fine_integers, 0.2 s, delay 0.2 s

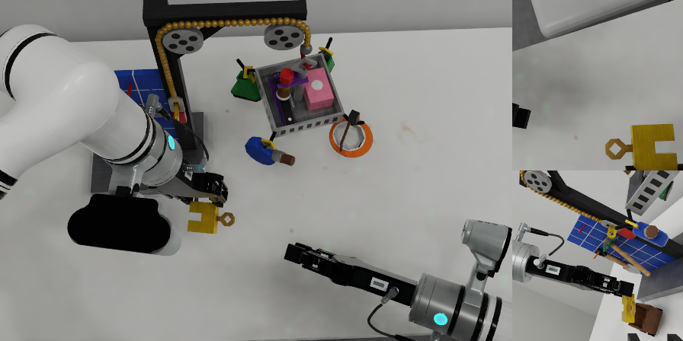R 277 -10 131, 44 88 -19, 28 -33 -90, 27. L 357 105 129, 7 -27 -96, 23 94 -24, 34. Camera 102 53 794, 39 -2 -92, -6 -100 0
27676,-1001,13081,-18032,425,-6335,2741,35670,10471,12912,3328,30006,-3954,3416

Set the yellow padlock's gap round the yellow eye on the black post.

27683,-996,13086,-18015,423,-6336,2794,34434,4814,13987,-976,30299,-5693,2302
